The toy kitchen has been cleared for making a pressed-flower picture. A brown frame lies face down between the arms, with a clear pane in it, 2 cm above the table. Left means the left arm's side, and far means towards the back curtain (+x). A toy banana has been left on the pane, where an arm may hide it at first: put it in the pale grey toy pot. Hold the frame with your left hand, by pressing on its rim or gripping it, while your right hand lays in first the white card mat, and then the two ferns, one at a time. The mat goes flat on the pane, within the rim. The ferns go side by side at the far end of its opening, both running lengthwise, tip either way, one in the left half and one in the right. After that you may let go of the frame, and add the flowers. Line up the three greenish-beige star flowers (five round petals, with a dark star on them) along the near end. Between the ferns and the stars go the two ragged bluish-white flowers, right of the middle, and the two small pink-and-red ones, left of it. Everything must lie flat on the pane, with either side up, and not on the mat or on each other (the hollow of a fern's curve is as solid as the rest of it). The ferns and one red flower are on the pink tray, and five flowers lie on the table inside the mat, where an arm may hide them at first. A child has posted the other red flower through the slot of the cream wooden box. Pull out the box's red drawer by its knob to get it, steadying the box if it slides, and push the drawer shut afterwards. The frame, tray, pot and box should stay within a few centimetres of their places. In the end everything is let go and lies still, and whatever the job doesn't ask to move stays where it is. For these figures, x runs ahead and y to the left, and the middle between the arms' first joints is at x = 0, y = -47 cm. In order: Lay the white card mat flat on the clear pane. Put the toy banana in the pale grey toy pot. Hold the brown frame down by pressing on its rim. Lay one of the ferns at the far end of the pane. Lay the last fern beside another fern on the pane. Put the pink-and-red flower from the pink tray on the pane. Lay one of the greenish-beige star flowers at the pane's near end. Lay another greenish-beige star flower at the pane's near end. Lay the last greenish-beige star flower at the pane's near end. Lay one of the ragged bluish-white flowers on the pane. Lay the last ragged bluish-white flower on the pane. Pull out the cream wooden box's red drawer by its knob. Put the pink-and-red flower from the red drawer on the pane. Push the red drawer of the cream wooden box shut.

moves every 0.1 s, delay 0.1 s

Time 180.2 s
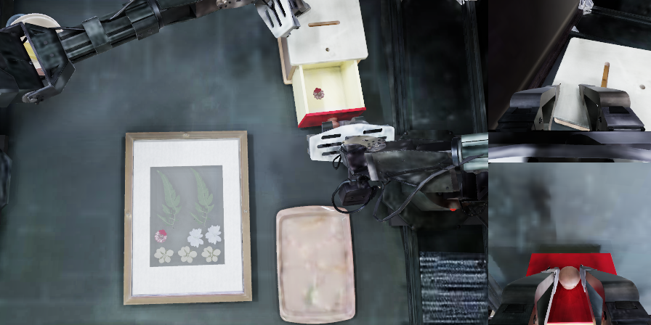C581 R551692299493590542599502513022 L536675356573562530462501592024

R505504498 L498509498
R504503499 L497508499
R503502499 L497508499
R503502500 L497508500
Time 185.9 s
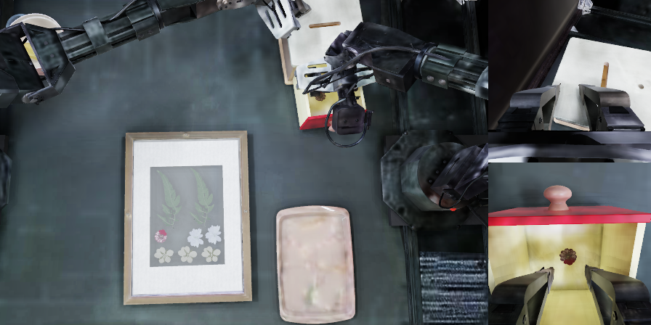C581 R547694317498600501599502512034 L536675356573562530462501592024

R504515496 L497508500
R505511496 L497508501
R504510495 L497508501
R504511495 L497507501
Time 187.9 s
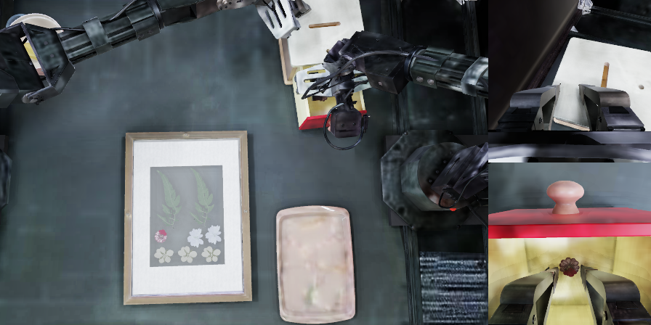C581 R549701318499600501599501512023 L536675356573562530462501592024

R499503496499499500495 L497508501
R499503496499499500495 L497507501
R499503496499500500495 L497508501
R499503496499500500508 L496509501
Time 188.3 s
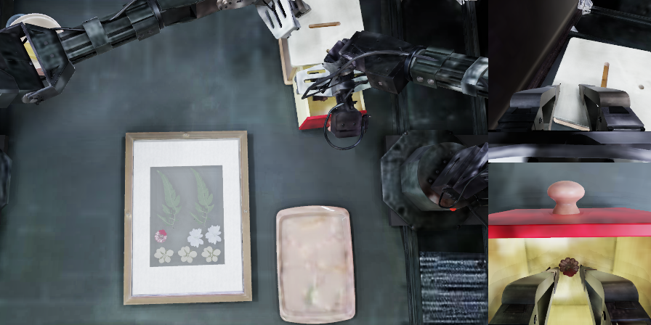C581 R549701318499600501599501512022 L536675356573562530462501592024

R499503496 L497508501
R499503496 L497508501
R499503496 L496508501
R499503496 L497509499
R499503496 L497508501
R499503496 L497507501
R499503496 L497507501
R499503496 L496509501
R500503496 L496508500
R499503496 L497508500
R499503496 L497508501
R499503496 L497508501
R499503496 L497507500
R499503496 L496509501
R499503496 L497508501
R499503496 L497507501
R499503496 L496509501
R499479496 L496509501
R499455496 L497507501
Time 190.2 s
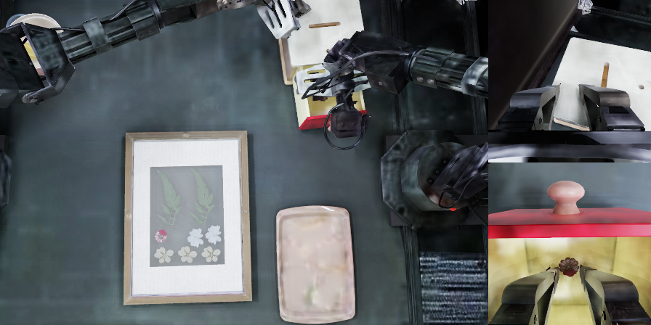C581 R549701317499600500599501512022 L536675356573562530462501592024

R498436498 L497508501
R498430500 L497507500
R489446490 L496509501
R481462480 L497508501
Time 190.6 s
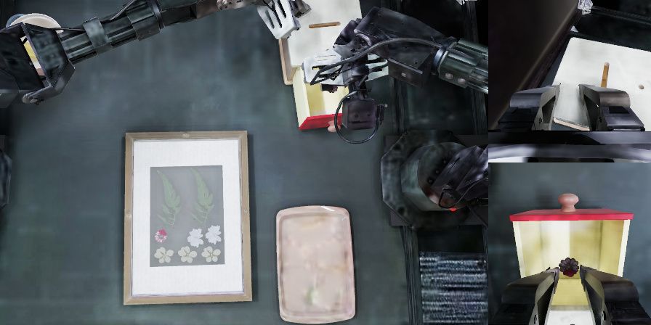C581 R549682316500600499599500512022 L536675356573562530462501592024

R479476478 L497508500
R477486475 L497508501
R474493473 L497508500
R471497468 L496508501
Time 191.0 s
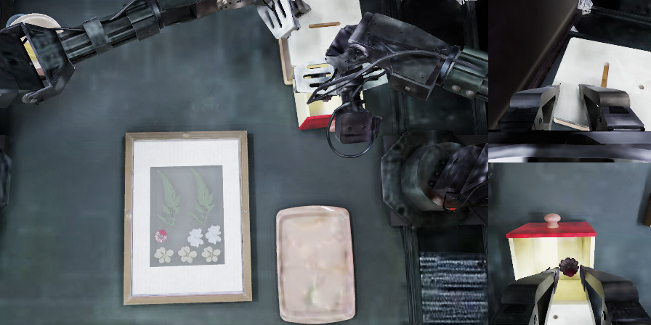C581 R543675308500600499599500511022 L536675356573562530462501592024

R478498477 L497508499
R477500478 L497508500
R474500476 L497508500
R469500470 L497507501
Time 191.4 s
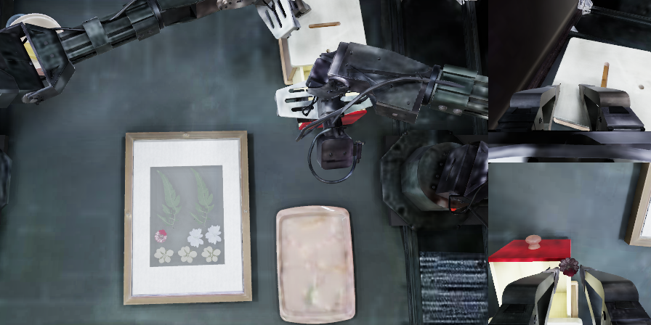C581 R536675298500600500599500511022 L536675356573562530462501592024

R476499477 L497508500
R475500479501501502500 L496509501
R472502477501502502500 L497507500
R468503472500502502500 L497508500
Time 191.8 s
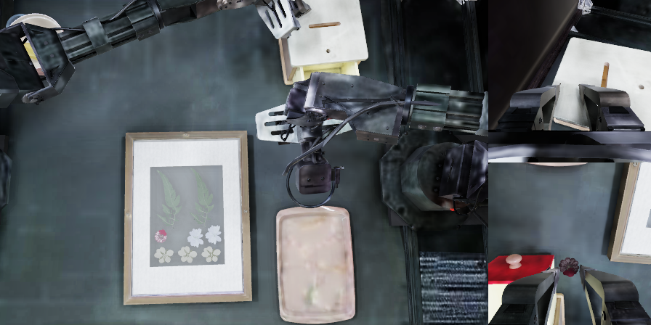C581 R528677290501600500599499510022 L536675356573562530462501592024

R475501478 L497508501
R474502479500502502500 L497508501
R470504478500503501500 L497508500
R465505473500503502500 L496509501
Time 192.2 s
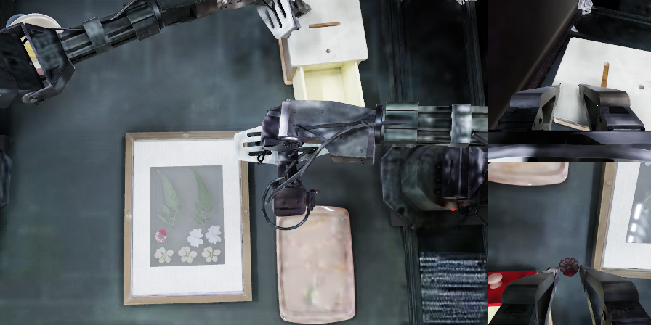C581 R520679282501600500600499507022 L536675356573562530462501592024

R473502479 L496509500
R473502479500502502500 L497508501
R469503478500504502500 L497507501
R465504474500504502500 L497508500
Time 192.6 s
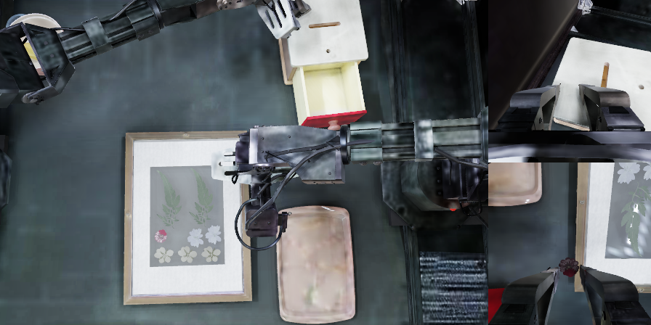C581 R511682274501600500600499503022 L536675356573562530462501592024

R473502479 L496509501
R473501478501502502500 L497507501
R469501476501504502500 L497508500
R466503473500504502500 L497508501
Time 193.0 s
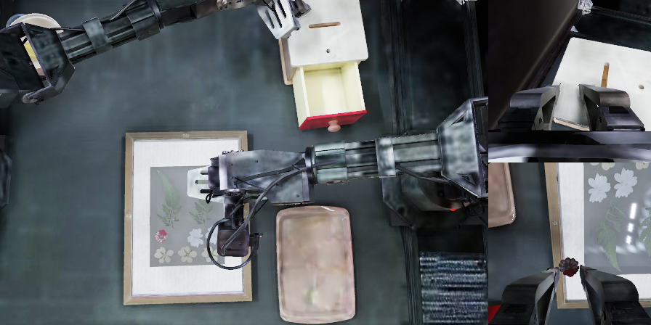C581 R502685267501600500600499498022 L536675356573562530462501592024

R474500478500502502500 L497508501
R474500479500502503500 L497507501
R470500476499504503500 L496509501
R466501472499504503500 L496508501
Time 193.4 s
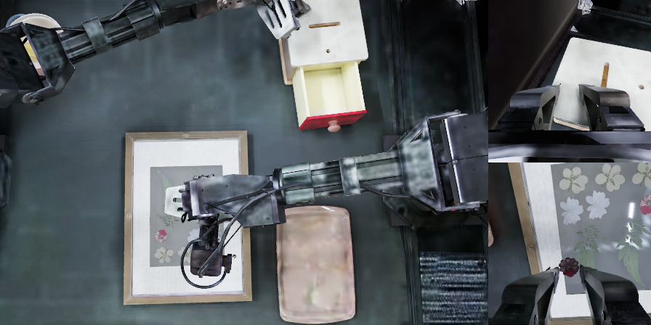C581 R493688260501600501600499494022 L536675356573562530462501592024

R474498477500502502500 L497508500
R474498478500502502500 L497508501
R473498477500503503500 L497508500
R474498478500503503500 L497508500
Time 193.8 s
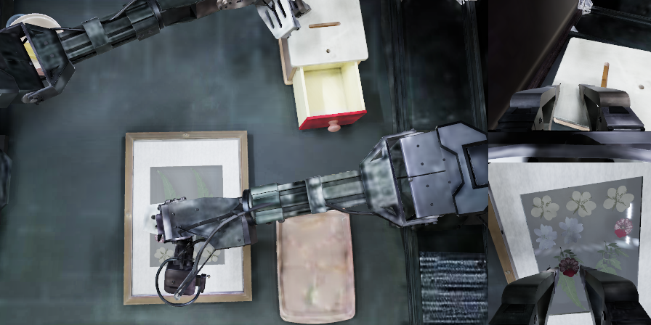C581 R485692252502600501599498489022 L536675356573562530462501592024

R477496480499502503500 L497508501
R481494483499501503500 L497508501
R486496488499501503500 L496508501
R490497491499501503500 L496509501
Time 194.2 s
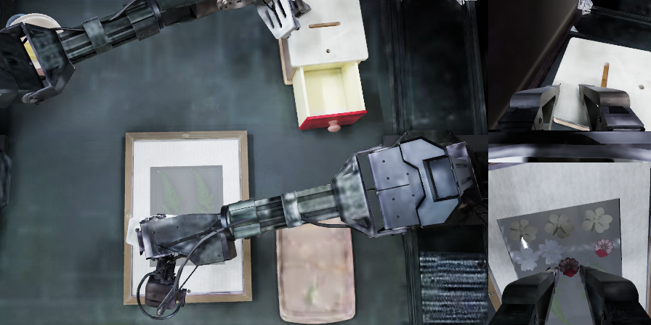C581 R478694247502600501599498487022 L536675356573562530462501592024

R492498492500500503500 L497507501
R493498492499500503500 L497508500
R492496492499500504500 L497507501
R493496493499500504500 L497507501
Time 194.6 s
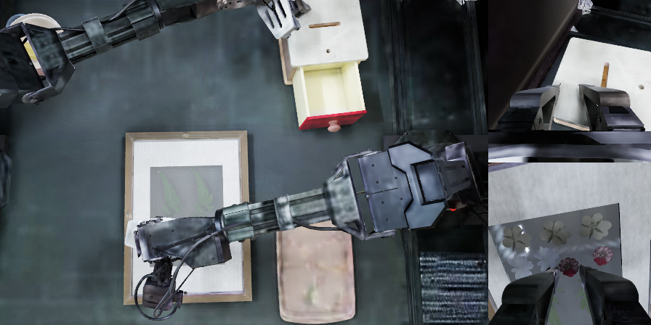C581 R478698246503600501599497486022 L536675356573562530462501592024

R492496493499500504500 L497508499
R494494493499500503500 L496509501
R495492494500500503500 L497507501
R495491493500500503500 L497508501
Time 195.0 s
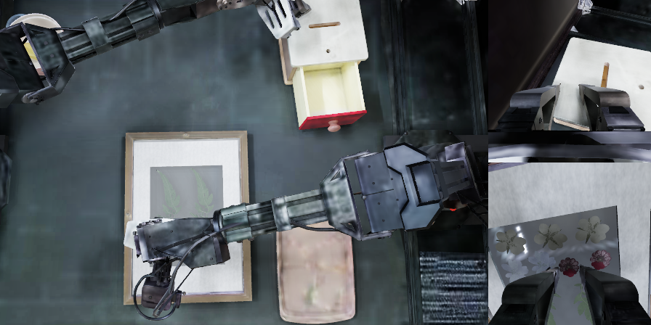C581 R477699246502600501599498486022 L536675356573562530462501592024

R496491494 L497508501
R496491495 L496509500
R496491494 L496508500
R496491494 L497508500
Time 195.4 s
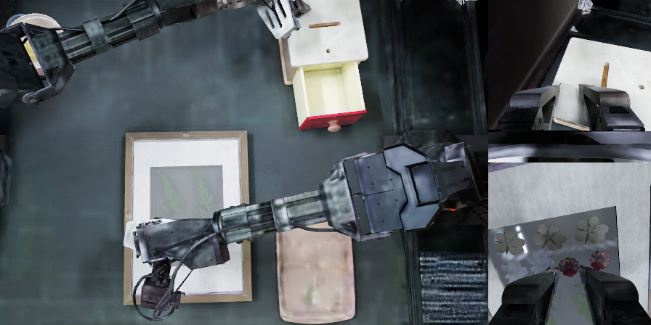C581 R476699245502600501599499485022 L536675356573562530462501592024

R497492497 L497508501
R498494500 L497508500
R497494502 L497508501
R498494501 L497508500
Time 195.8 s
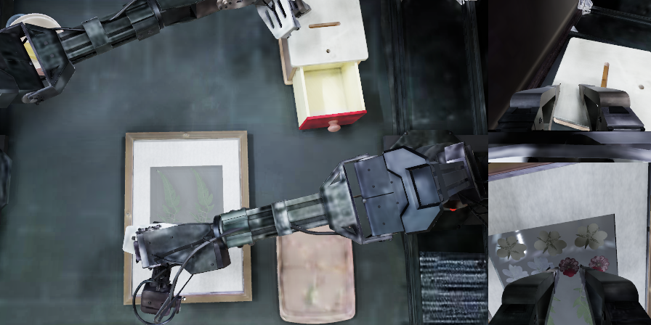C581 R476699244501600501599500486022 L536675356573562530462501592024

R499496501 L497508501
R499496501 L497508500
R499497501 L497508501
R500498501 L497508501
L497508500
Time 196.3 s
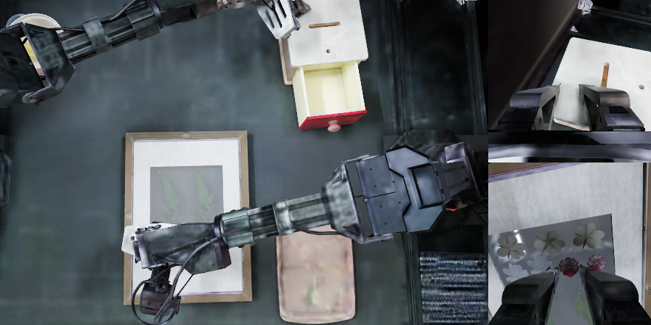C581 R476698244500600501599500486022 L536675356573562530462501592024

L497508500
L496508501
L496509500
L497507500
L497507501
L496508501
L497507501
L496508501
L497507501
L497508501
L496509501
L497508500
L497508501
L497508499
L496508501
L497507501
L497508501
R500501500500500500514 L497508501
R500501500500500500511 L496508501
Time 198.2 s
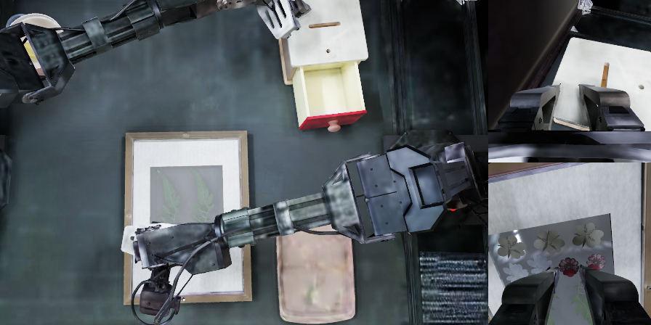C581 R476697244499600501599501486024 L536675356573562530462501592024

R500501500500500500506 L496509501
L497508501
L497507501
L497508500
R514491507502499499500 L497507501
R526479513504497500500 L497508501
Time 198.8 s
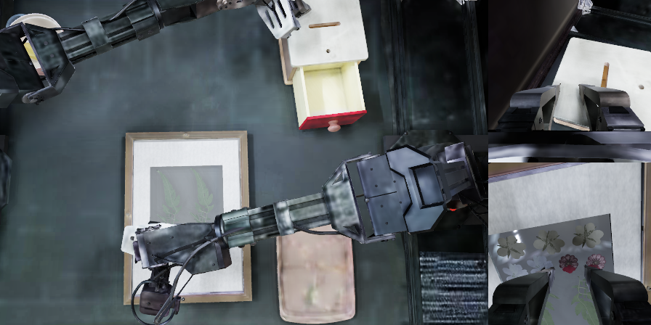C581 R476697244500600501599501486032 L536675356573562530462501592024

R534482516505496500495 L497508500
R537492517506496500495 L496509501
R538501518506496500500 L497508500
R527503513505497500500 L497507501
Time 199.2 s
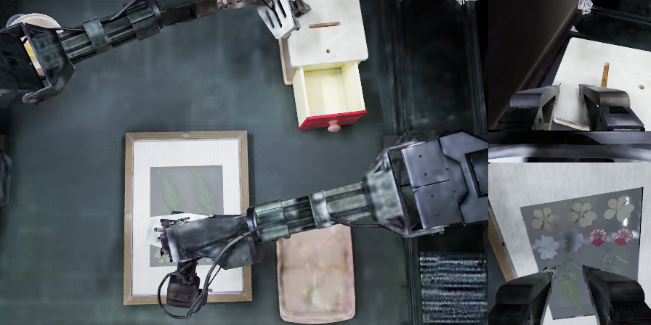C581 R488692250499600507599502489028 L536675356573562530462501592024

R527503511505496499495 L497508500
R532504514506496499495 L496508501
R538504515506495499500 L496508501
R527504510504496499500 L497507500
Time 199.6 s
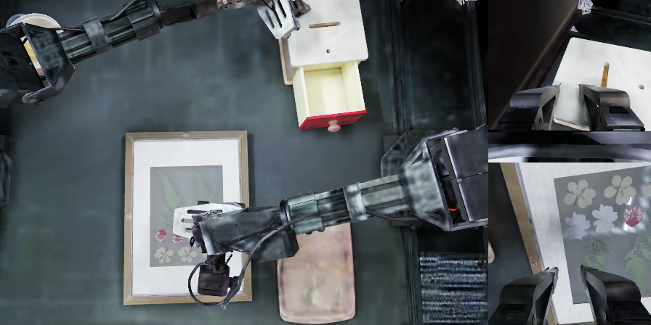C581 R498692256498599513600503492024 L536675356573562530462501592024

R528505510505497499500 L497508501
R533506513506496498500 L497507501
R538505515507495498500 L497508501
R528506511505496498500 L496509500
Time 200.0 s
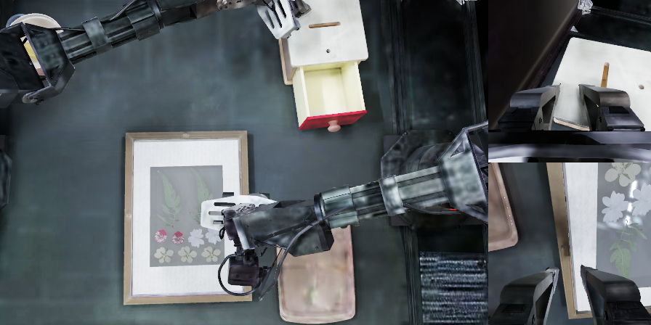C581 R509691261497598518600503496024 L536675356573562530462501592024

R528506511505497498495 L496509501
R533507513506496498495 L497507501
R538507516506496498495 L497507501
R528507511505496498500 L497508499
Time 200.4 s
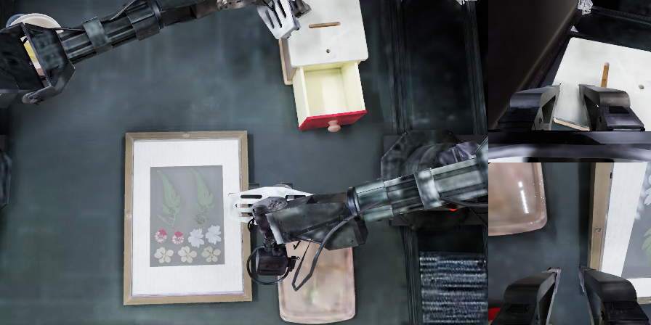C581 R519691266496597524600504499019 L536675356573562530462501592024

R528507511505496498495 L497508501
R534508513506496497500 L497508501
R539508516507496497500 L497507501
R528508512505496497500 L496508501
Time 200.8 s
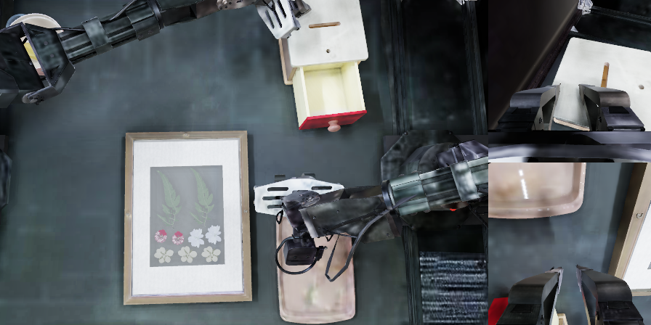C581 R530691272495596529600504503014 L536675356573562530462501592024

R529508513506496497500 L496509501
R534508515506496497500 L497507500
R539508517507495497500 L497508501
R528507512505496497500 L497507501
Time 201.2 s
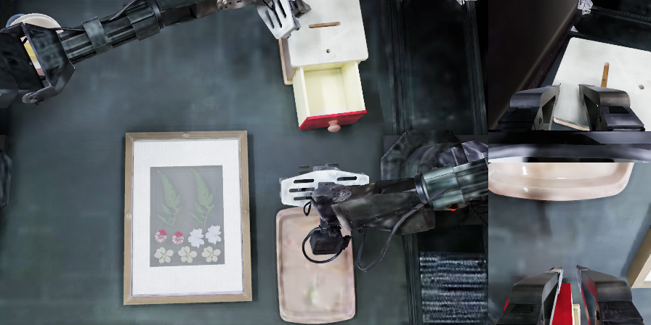C581 R540692277493594534600505506014 L536675356573562530462501592024

R525508516506497496495 L497508500
R528508523506497496495 L496509500
R525508522505497496500 L497508500
R516508526504498496500 L497508500
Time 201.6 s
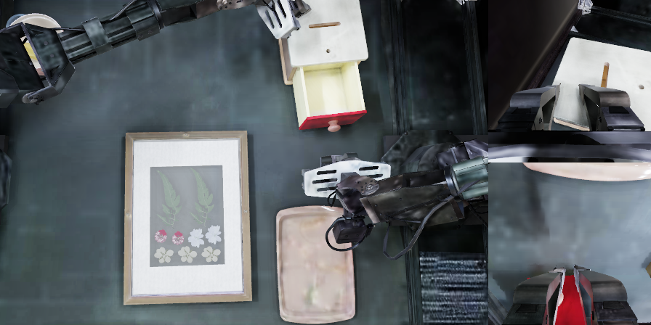C581 R549692283491592539599505510008 L536675356573562530462501592024

R511509532504499496500 L497507501
R506509537503499496500 L497508500
R503508537502499496500 L497507501
R502508539501500495500 L496509500
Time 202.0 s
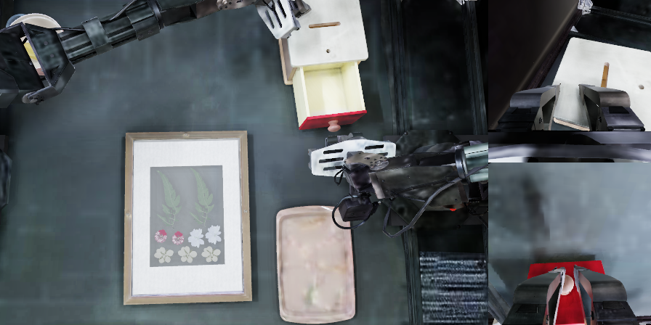C581 R550692293490591541599506512008 L536675356573562530462501592024

R502508542501500495500 L496508501
R502507531501500495500 L497508501
R500506528501501496500 L497508501
R498506528501499496500 L497506501
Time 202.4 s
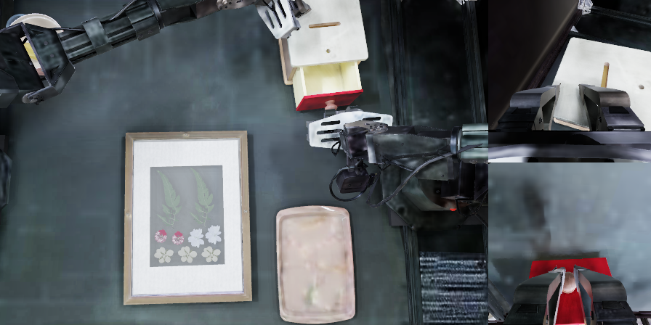C581 R550693305491591541599505511008 L536675356573562530462501592024

R498506530500500496500 L496509501
R499506520500500497500 L497508501
R499505516500500497500 L497508499
R499506515500499496500 L497508501
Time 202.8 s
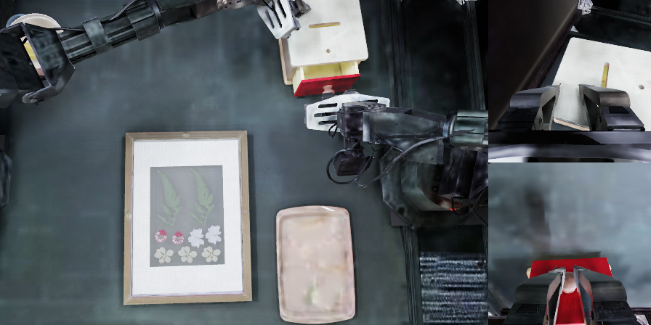C581 R549693312491590542599505511008 L536675356573562530462501592024

R499506517500499496500 L497507501
R499506515500500496500 L496508501
R499506513500500497500 L496508500
R500506512500499497500 L497508501
